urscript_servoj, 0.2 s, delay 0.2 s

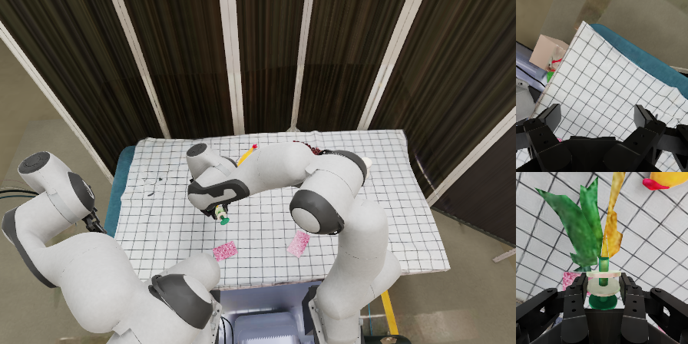R joints 30 19 22 -119 -3 124 -25, 322 165 124, -20 -13 -97, 55 -84 -1, 37. L joints 29 -41 20 -150 14 110 -128, 210 521 315, 0 0 -100, 84 54 0, 85. Camera -198 30 1210, 54 -1 -84, -3 -100 0
servoj([0.5172, 0.3300, 0.3778, -2.0801, -0.0520, 2.1567, -0.4409]) # right
rq_move(145) # right
servoj([0.5088, -0.7128, 0.3490, -2.6145, 0.2403, 1.9182, -2.2376]) # left
rq_move(0) # left

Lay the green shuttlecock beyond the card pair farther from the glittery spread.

servoj([0.6171, 0.6015, 0.3697, -1.7723, -0.1644, 2.0749, -0.4423]) # right
rq_move(195) # right
